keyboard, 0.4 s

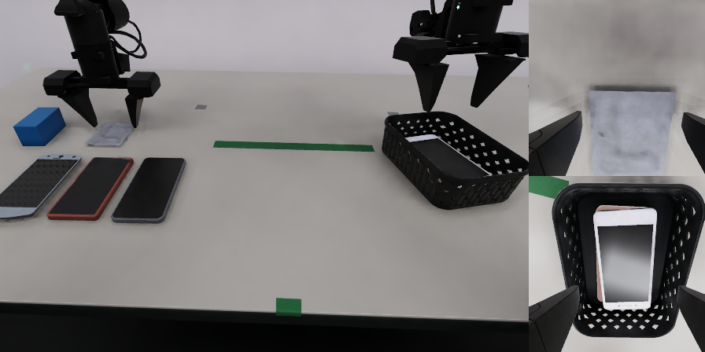R 279 189 447, 3 99 -14, 98 0 21, 79. L -285 282 560, 0 100 0, 100 0 -2, 77. Camera 302, 0 59 81, 100 -1 0

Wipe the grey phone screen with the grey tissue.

R> f39 q2 L> f5 s1 x1
